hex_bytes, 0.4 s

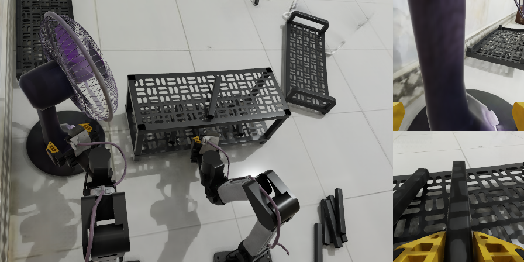R 253 1001 567, -8 26 96, 100 1 8, 22. L -191 933 486, -71 9 70, 70 0 71, 94. Camera 1093, 20 84 50, 97 -23 0

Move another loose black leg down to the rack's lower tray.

7DF7F98CD80C802802FFF80080080080080080000D
